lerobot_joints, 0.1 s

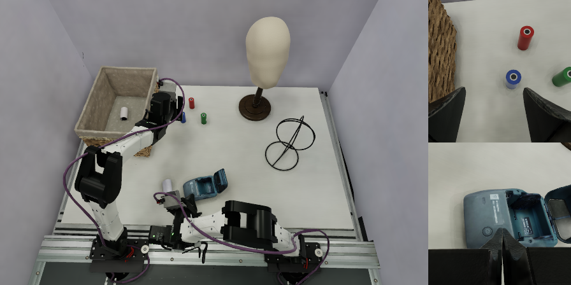R joints 86 124 76 -35 79 56, 184 60 57, 98 -3 -20, 6 -89 45, 0. L joints -20 109 76 8 -14 -4, 529 157 146, 91 -7 -41, -9 -99 -4, 64. Camera -134 -28 991, 51 1 -86, 2 -100 0
{"right_j1.pos": 86.0, "right_j2.pos": 124.0, "right_j3.pos": 76.0, "right_j4.pos": -35.2, "right_j5.pos": 79.0, "right_j6.pos": 55.7, "right_grip.pos": 0, "left_j1.pos": -19.8, "left_j2.pos": 108.9, "left_j3.pos": 75.8, "left_j4.pos": 8.2, "left_j5.pos": -13.9, "left_j6.pos": -4.3, "left_grip.pos": 67}

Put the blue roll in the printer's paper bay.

{"right_j1.pos": 85.5, "right_j2.pos": 125.7, "right_j3.pos": 75.3, "right_j4.pos": -34.7, "right_j5.pos": 73.1, "right_j6.pos": 56.2, "right_grip.pos": 0, "left_j1.pos": -20.6, "left_j2.pos": 112.0, "left_j3.pos": 68.9, "left_j4.pos": 25.3, "left_j5.pos": -14.5, "left_j6.pos": -3.5, "left_grip.pos": 67}
